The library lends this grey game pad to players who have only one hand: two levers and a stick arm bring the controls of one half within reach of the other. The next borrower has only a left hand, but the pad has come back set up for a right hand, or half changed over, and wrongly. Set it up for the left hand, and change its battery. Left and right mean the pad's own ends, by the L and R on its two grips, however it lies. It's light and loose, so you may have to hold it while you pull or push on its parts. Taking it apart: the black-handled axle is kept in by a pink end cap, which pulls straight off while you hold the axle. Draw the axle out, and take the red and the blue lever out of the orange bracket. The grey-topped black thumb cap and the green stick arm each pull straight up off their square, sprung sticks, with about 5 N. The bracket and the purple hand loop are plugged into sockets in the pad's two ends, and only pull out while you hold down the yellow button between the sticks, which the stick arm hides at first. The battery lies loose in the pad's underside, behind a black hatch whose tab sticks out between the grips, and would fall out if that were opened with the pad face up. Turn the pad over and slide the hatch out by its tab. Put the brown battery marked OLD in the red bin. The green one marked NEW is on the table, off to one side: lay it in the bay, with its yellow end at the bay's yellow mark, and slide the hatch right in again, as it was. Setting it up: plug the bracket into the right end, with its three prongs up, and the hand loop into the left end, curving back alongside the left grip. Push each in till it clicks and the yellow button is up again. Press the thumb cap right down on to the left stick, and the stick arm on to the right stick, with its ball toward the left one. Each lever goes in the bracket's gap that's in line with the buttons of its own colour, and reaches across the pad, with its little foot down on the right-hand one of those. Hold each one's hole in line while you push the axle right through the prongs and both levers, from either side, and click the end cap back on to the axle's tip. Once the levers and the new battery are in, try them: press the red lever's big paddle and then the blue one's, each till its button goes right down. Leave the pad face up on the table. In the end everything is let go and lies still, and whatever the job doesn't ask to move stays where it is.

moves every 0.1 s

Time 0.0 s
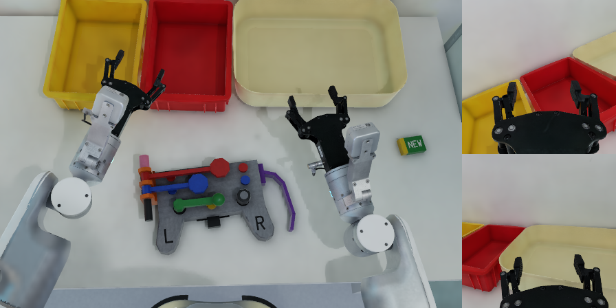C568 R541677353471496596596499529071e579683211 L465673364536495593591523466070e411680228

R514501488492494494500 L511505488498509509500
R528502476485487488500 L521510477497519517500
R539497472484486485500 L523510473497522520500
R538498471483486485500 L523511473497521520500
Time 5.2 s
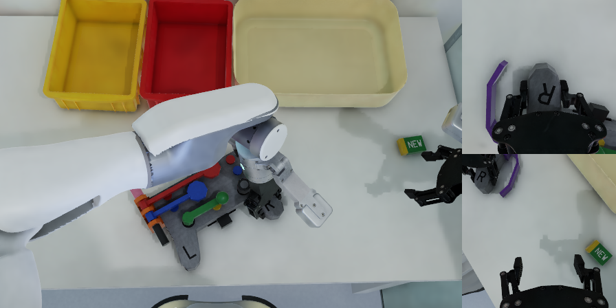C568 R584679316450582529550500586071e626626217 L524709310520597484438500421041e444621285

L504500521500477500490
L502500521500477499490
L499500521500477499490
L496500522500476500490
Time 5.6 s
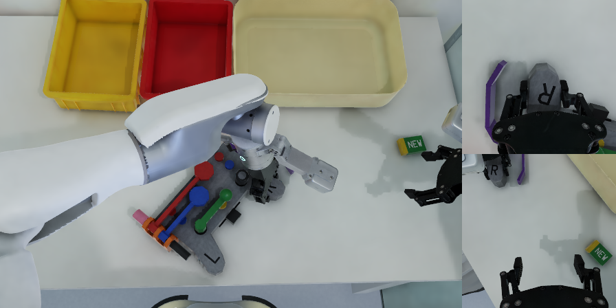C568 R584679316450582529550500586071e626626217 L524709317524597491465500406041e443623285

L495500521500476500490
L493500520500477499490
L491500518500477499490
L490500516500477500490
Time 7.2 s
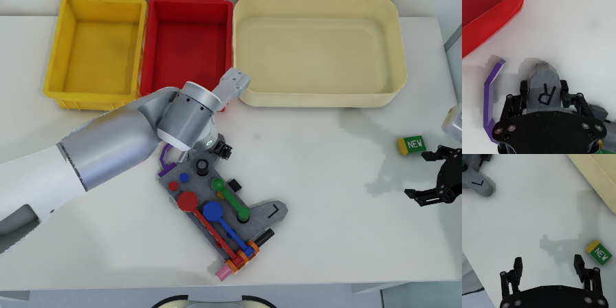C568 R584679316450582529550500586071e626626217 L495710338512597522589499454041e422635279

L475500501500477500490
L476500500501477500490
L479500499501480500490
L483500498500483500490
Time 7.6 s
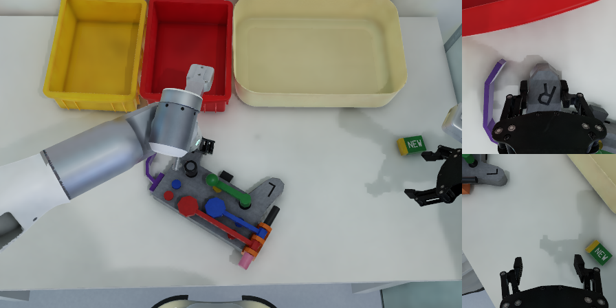C568 R584679316450582529550500586071e626626217 L486710338504597526599500484041e417636278

L487500498499487500490
L491500498500491500490
L496499499500495500490e497496500
Le499495501
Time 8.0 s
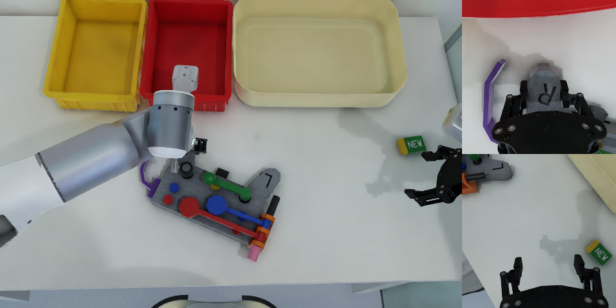C568 R584679316450582529550500586071e626626217 L483710338502597526600500495041e416636277

hold
hold
hold
R508512509502512501500 L500500501500500500521
R515524517504524503500 L500500501500500500521
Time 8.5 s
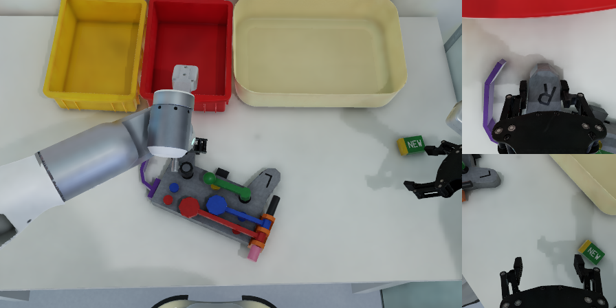C568 R586681320453579539562498579071e627624216 L483710338502597526600500495049e416635277

R518535513502527503500 L500484500500500500518
R517536513502526502500 L500470499500500500505
R516535513502526502495 L500470502
R515533514503527504495 L500478502
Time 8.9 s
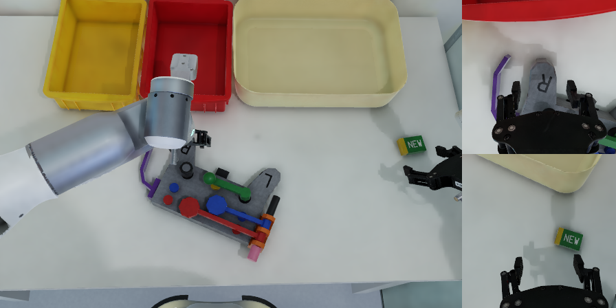C568 R595694328471575560589497546068e627623213 L483700338501597526600500495060e415632278

R512530513503524504500 L499490501
R509527512503520503500 L500498499
R505519509502515503500 L499501498
R503515506501511503500
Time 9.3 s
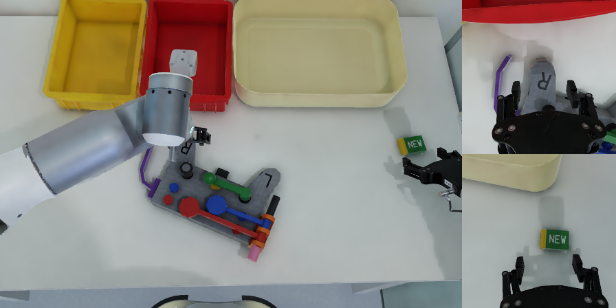C568 R599701333484571568597498525067e626631212 L483698338502596526600499495060e415633278

R500500500500500500500 L500500500
R500500500500500500500
R513497507502506498500
R499506500
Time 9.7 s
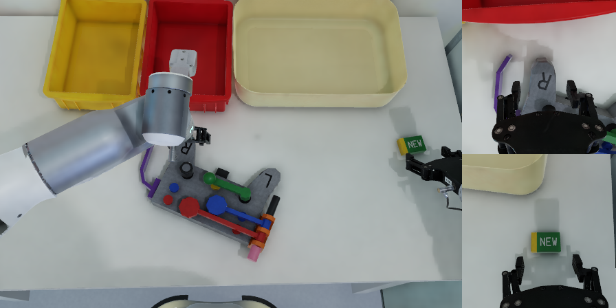C568 R601701334487571570598498520067e625634212 L483698338502597526600499495060e415633278

hold
hold
hold
hold
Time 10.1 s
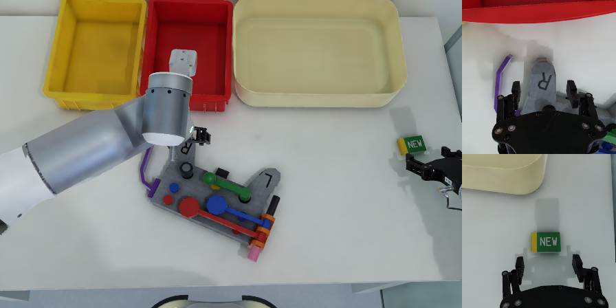C568 R601702334487571569598498521067e624635212 L483698338502597526600499495060e415633278

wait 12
Re496514496
Re491528492
Re487533492
Re485534492
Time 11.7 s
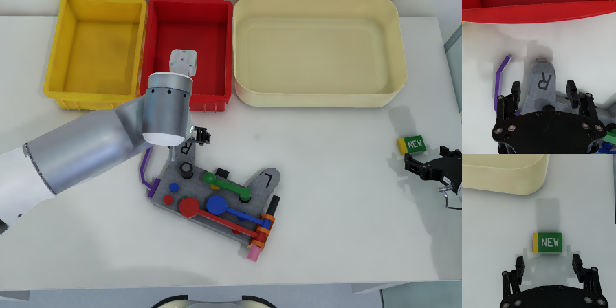C568 R600702334486571569598498522067e622643210 L483698338502597526600499495060e415633278

R502500499e482537493
R503501498e478540493
R504501498
R505501498
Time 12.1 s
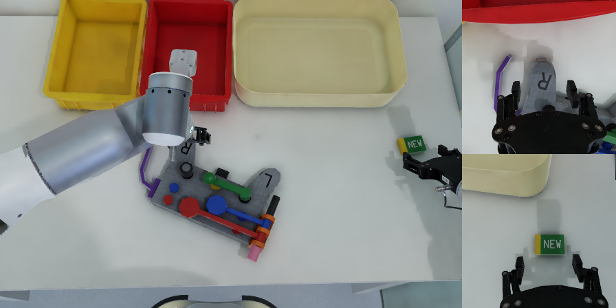C568 R600701335486570570598498521067e617651209 L483698338502597526600499495060e415633278

R506502497
R503503498
R502502499
hold
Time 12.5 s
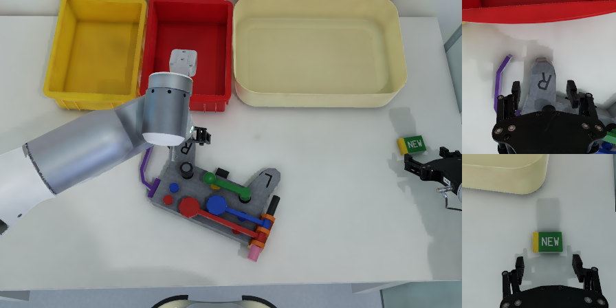C568 R600702334486571569598498521067e616654209 L483698338502597526600499495060e415633278

hold
hold
hold
hold
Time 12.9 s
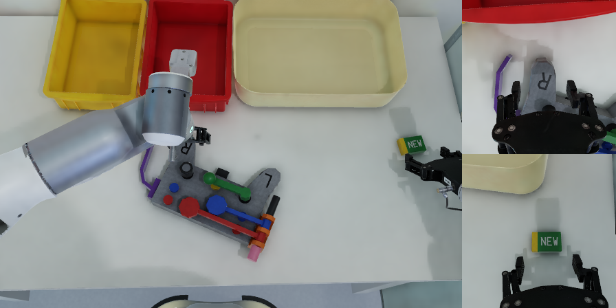C568 R601702334487571569598498521067e615655209 L483698338502597526600499495060e415633278

hold
R498508511500504501500
R496516521500508501500
R492518522500506502500
R493515520501503502500
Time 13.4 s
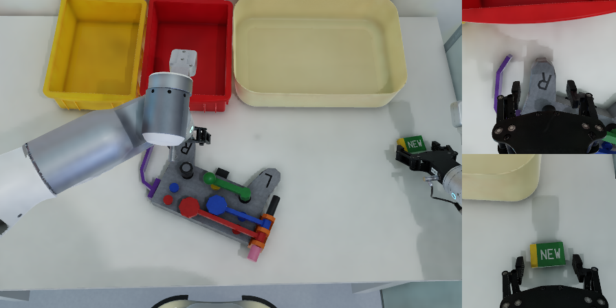C568 R599708341491571570599500513067e611661215 L483698338502597526600499495060e415633278

R498510515
R498507509
R499503505
R499502502
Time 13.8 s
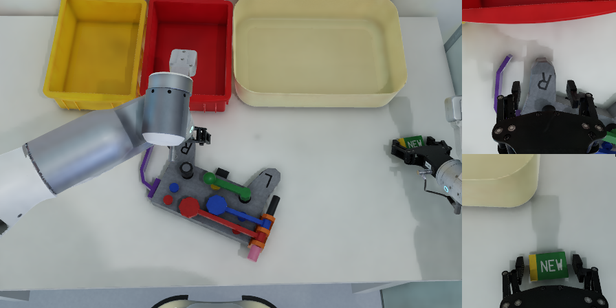C568 R599711344492570570599500512067e609663218 L483698338502597526600499495060e415633278

R499501501500500500460
R499501501500500500460
R499501500500500500460
R500501500500500499460
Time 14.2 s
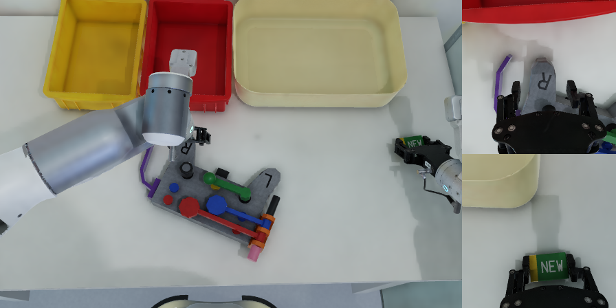C568 R599711345492570571599500512050e609663218 L483698338502597526600499495060e415633278

R500501500500500499460
R500501500500500500460
R493488499
R486475498
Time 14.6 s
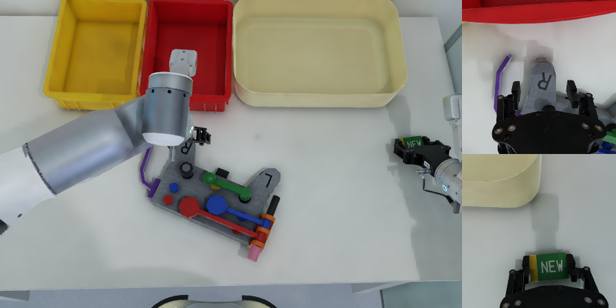C568 R597708344492571570599500511050e608663218 L483698338502597526600499495060e415633278

R477473498
R472479496
R475486496e498502500
R482490497e503497500
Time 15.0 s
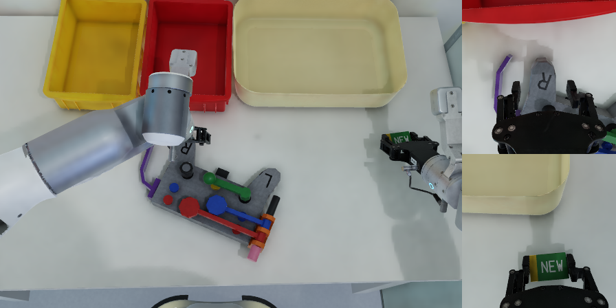C568 R588701342492571570599500511050e607665218 L483698338502597526600499495060e415633278

R493495498
R497497500
hold
hold
R501498500
R501498500
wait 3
R478483494500496500490 L478493493503509498500
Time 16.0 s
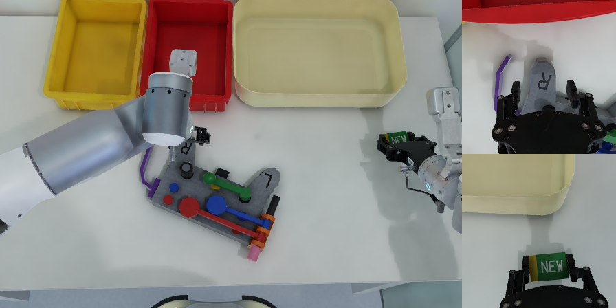C568 R585699341491571570599500513050e607665219 L482698337503596527600499492060e412632276

R456468489500493500490 L457486486506519496500
R440471488501490501490 L444484484507521496500
R436483486501489501490e498501508 L447484482507521496500e441486452
R433494483500488501490e500498508 L446484482507520496500e448486447
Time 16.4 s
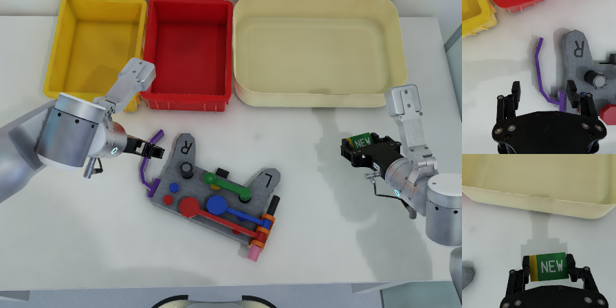C568 R565691336483571568597501524050e605667221 L464692332517593533593495464060e390629261

R436498483501488499490 L445484482507520497500
R434500483500488500490 L446484482506520496500
R432500483500488501490 L445484480506522496500e469477441
R433499483501488501490e489504519 L436482476507525496500e472473437
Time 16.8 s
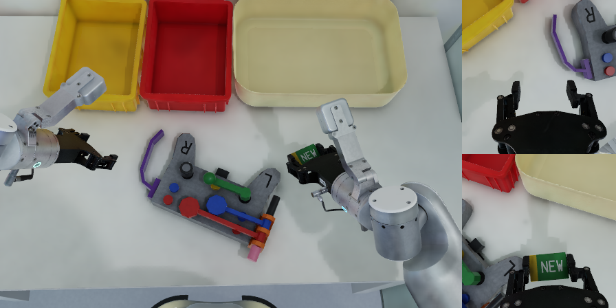C568 R535691328471571564591500541050e598671226 L445685327533587536579495439060e376624240

R433499482500488501490e489502522 L427481472508528497500e476475434
R435499483500488500490 L427483468507529498500e482481439
R432499483500488501490 L428486466505528499500e488487448
R432499482500488501490 L440491470503522500500e493492462
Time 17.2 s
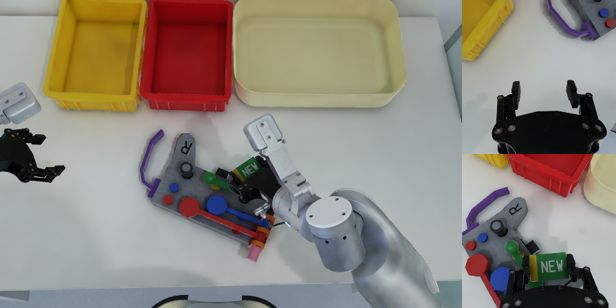C568 R508691321460571558583500556050e590674235 L425679320547582532556499417060e371619224

R433499482500488500490e476501529 L455494480502514500500e497496477
R433499483500488500490e477497532 L481497493501504500500
R435499484501488500490 L496500499
R434499482500489501490
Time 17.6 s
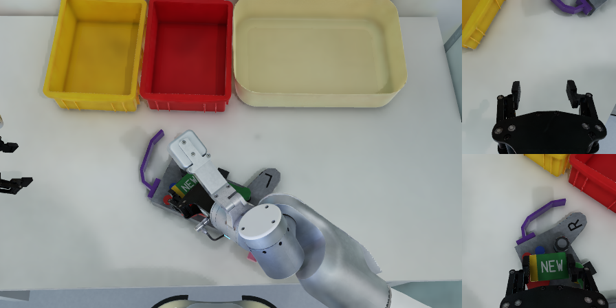C568 R481691313451571551572500569050e578674246 L418678316550582529550500413060e370618219

R434500482500489501490
R434501482500488500490e469488532
R434503482500488500490e470482535
R442517486501490499490
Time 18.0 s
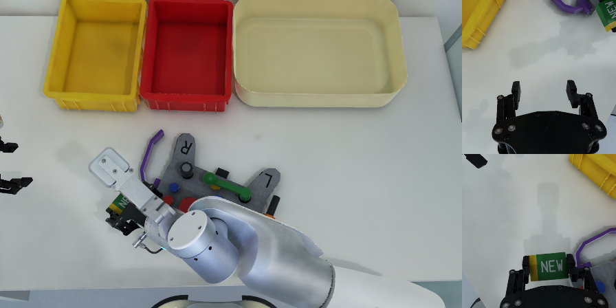C568 R458691307444571543562501579050e566671256 L417678316550582529550500413060e370618219

R446531486500490500490
R461540489500493499490e483487516
R473540493500495499490e487490512
R486530496500497499490
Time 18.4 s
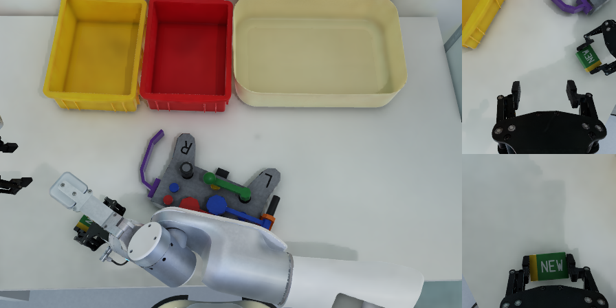C568 R440707302439571536553501585050e558667262 L417678316550582529550500413060e370618219

R495518498
R498510498
R499508498
R499504498
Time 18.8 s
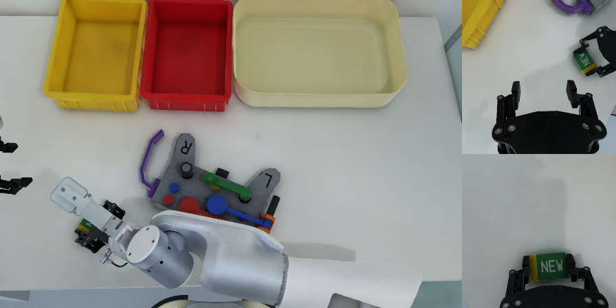C568 R439711302440571537553501585050e557667262 L417678316550582529550500413060e370618219

R499502498
R499502498e500497503
R499502499e500497503
hold
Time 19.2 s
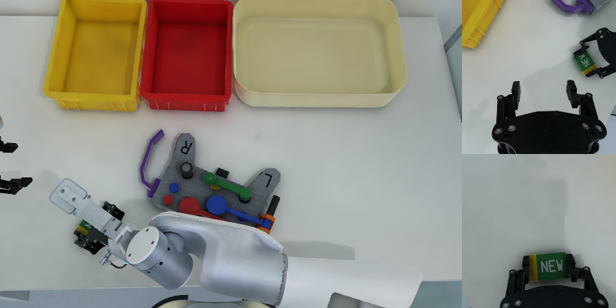C568 R439711302439571536552501585050e557667262 L417678316550582529550500413060e370618219

hold
hold
hold
R500500500500500500516
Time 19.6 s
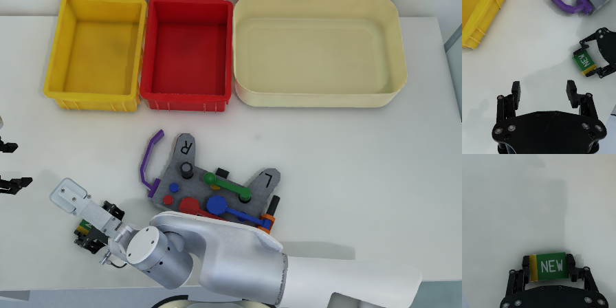C568 R439711302439571536552501585050e557667262 L417678316550582529550500413060e370618219

R500500499500500500516
R500500499500500500513
hold
hold
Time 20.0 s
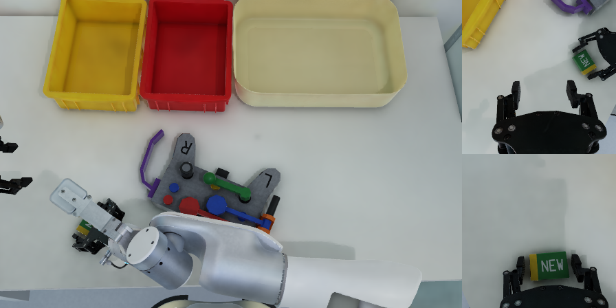C568 R439711302439571536552501585064e557667263 L417678316550582529550500413060e370618219

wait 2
R502480500501499499500
R504460500501497499500
R517449504503490499500 L526505491493497497500
R533451505506483496500 L551510482487493494500
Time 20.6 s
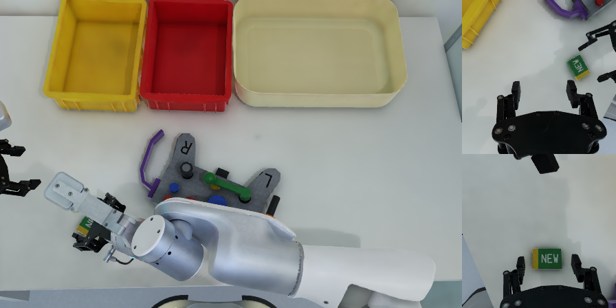C568 R444697300438572530542499591064e563660267 L424679314551582526554493416060e370618221

R546468509508478493500e553439531 L564512477486493493492
R551483508509475493500e557429525 L562513475485493494492
R558495511511475491500 L562513475485494494491
R557498509510475491500 L562512476486493493495
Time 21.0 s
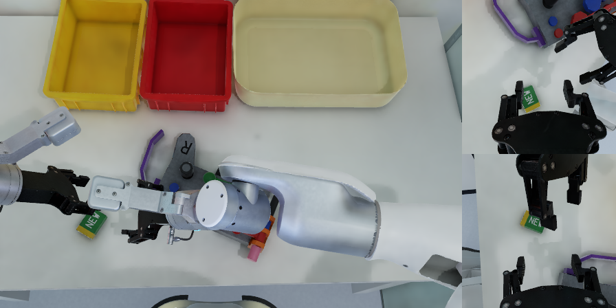C568 R464691302436575515505485599064e584635275 L450684305557581516562470428051e372620228

R557500508509475491500 L562512476485493493493
R557500508509475491500 L562513476485494494495
R556500507508475491500 L562512477486494494493
R556500508508475491500 L562512476486493494495
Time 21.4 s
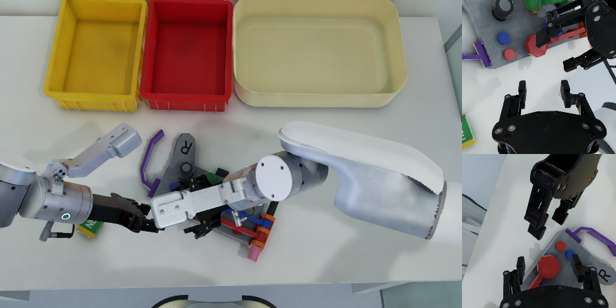C568 R487691303442582499463475590064e596618272 L476689296563577506566450445044e376626240

R556501509508475491495 L561513476485493494493
R555501508508475492495e517491487 L562513474485493493495
R555503508508475492484e515496487 L556512477487494494494e522526525
R553504507508476492486 L549511478488495495500e522527521
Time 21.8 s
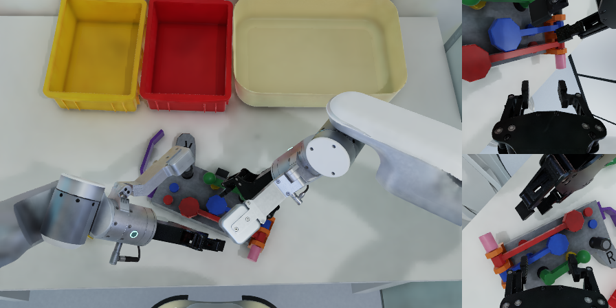C568 R510692305455589489429472564052e602613267 L500694287570572498566434464037e384635251

R548504506507479493481 L538506485491496495500
R542503505506481494487 L527505489493497497500
R532503504504486495487 L513504495496498499500
R523502503503491496493 L504502498
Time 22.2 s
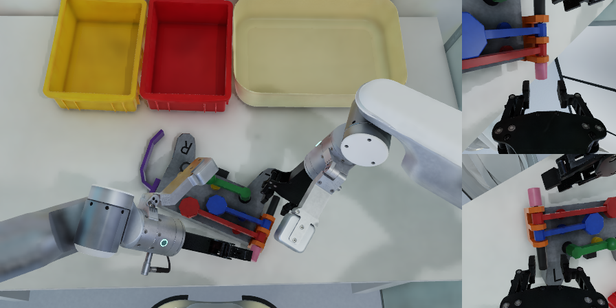C568 R524693306465592486414474543034e605611264 L509695284573569496565429472036e389640255

R512501502502495498500
R504500502
hold
hold
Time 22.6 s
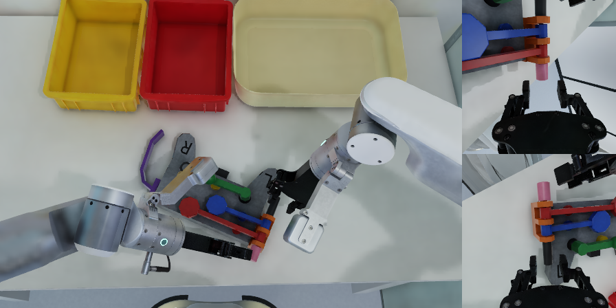C568 R527693306467593486412474539031e606611264 L509695284573569496565429472036e389640256

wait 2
R497509501 L508507499
R494518502 L515514500500499499500
R494521499499499499500 L515515499
R495519499 L513513499
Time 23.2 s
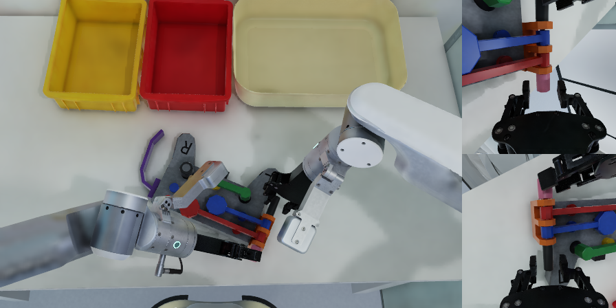C568 R526699307468594486411475538031e604613266 L514699284573568496565429473036e392643257

R496513500 L510509499
R497510499e494498506 L507506499499499499500e505511498
R498506500e495495505 L503504500e503510496
L501501501
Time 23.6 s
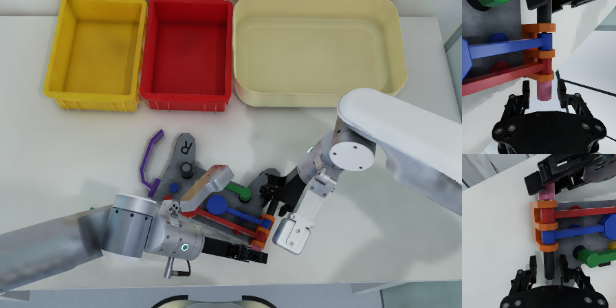C568 R525703307468594485411476538031e602613267 L517703284574567496564428474036e394647258

R499500500499500499469 L501500501500500500464
R498500499499500500469 L501499501500500500464
R499500500500500500482 L500499501500500500477
R499500500500500500488 L500499501501500500483
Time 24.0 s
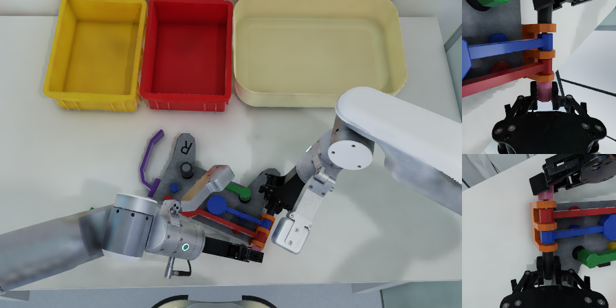C568 R524703307468594485411476538014e601613268 L517703284574568496564428474017e394647258

R500500500500500500488 L500499501501500500483
R500500500500500500488 L500499501500500500483
L498499497
L497499493
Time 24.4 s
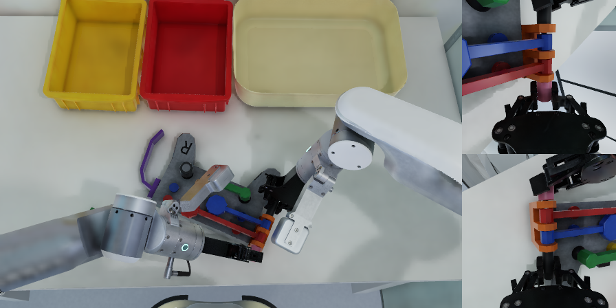C568 R524703307468594485411476538014e601613268 L517702284574568496565428474017e394647257

L494500486
L493500482
L494501485
L495501489e495505490
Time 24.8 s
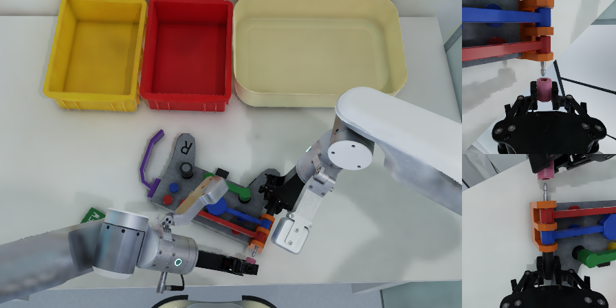C568 R524703307468594485411476538014e601613268 L514702278574568496565428474017e391647254

L497501493e497505493
L500500497
hold
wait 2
L481486512502500505490
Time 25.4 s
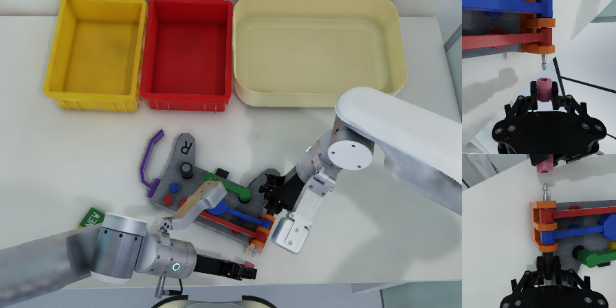C568 R524703307468594485411476538014e601613268 L512702277572569496566429474017e390646252

L462473523504499510490
L451477535508499512490
L447490535508500513490
L445497537506499514490
